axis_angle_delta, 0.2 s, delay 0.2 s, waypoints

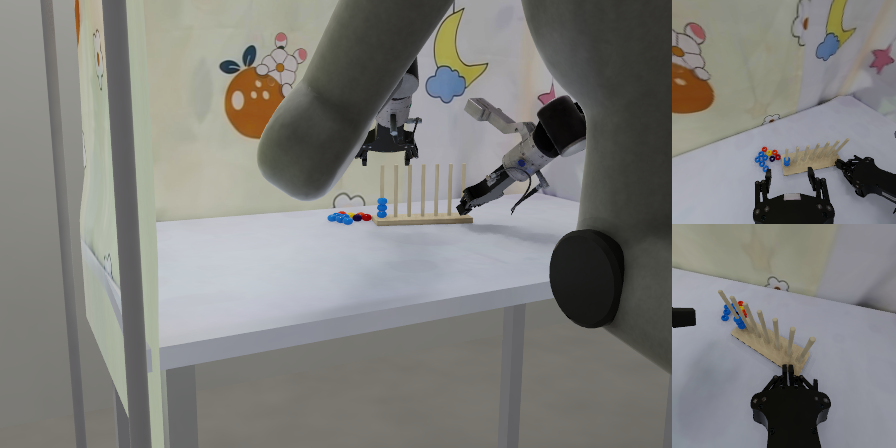R 517 -154 31, 76 20 -62, 25 -97 0, 3. L 541 -1 129, 72 -34 -61, -43 -90 0, 67. Camera -563 626 271, 88 -42 -20, -43 -90 0

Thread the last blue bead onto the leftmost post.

right position: -1.8 -0.3 2.2; rotation: -0.02 -0.42 -0.91 0.8; gripper: 0.3
left position: -0.7 0.4 1.0; rotation: 0.70 0.26 0.66 0.5; gripper: 6.9
